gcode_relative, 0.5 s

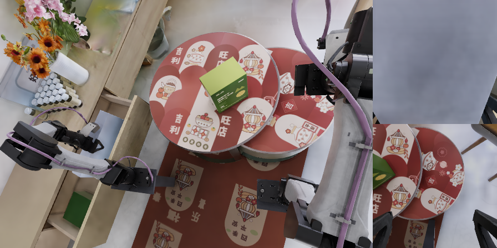R 277 -350 313, 47 2 -88, 1 -100 -1, 90. L 136 561 7, 0 -5 -100, -32 -94 5, 89. Camera 7 -200 839, 26 32 -91, 10 -95 -30

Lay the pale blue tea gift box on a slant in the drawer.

T2 G91 G1 X0.1 Y0.1 Z0.0 A0.0 B0.0 C0.0 S89.6
